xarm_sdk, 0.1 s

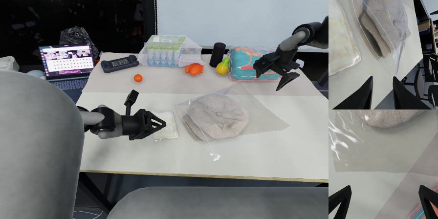R 575 -341 148, 0 1 -100, 90 44 0, 89. L 389 71 108, 35 -82 -45, -22 -54 81, 26. Base. Camera 63 61 519, 70 0 -72, 0 -100 0
right.set_servo_cartesian([575.1, -340.9, 148.0, 179.8, -0.5, 115.9])
right.set_gripper_position(841)
left.set_servo_cartesian([389.1, 71.4, 108.5, 118.9, -22.0, 11.7])
left.set_gripper_position(242)
base.move(0.0, 0.0, 0.0)

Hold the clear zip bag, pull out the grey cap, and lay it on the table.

right.set_servo_cartesian([575.2, -340.7, 148.0, 179.8, -0.6, 116.0])
right.set_gripper_position(847)
left.set_servo_cartesian([389.1, 71.3, 108.2, 118.9, -22.0, 11.6])
left.set_gripper_position(243)
base.move(7.3, 0.0, 0.0)
